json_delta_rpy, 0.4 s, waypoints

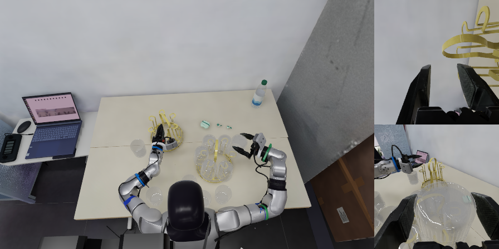R 314 -238 296, 59 79 -17, 80 -60 -2, 70. L 456 113 225, 99 -17 -1, -1 0 -100, 33. Camera -129 -6 1128, 55 -1 -83, -6 -100 -3

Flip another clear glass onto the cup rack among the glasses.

{"right": {"position": {"x": 1.4, "y": -1.5, "z": -14.8}, "rotation": {"roll": -1.1, "pitch": 0.3, "yaw": -1.0}, "grip": 0.68}, "left": {"position": {"x": 10.9, "y": -2.2, "z": -5.5}, "rotation": {"roll": 0.1, "pitch": 0.1, "yaw": 0.7}, "grip": 0.39}}
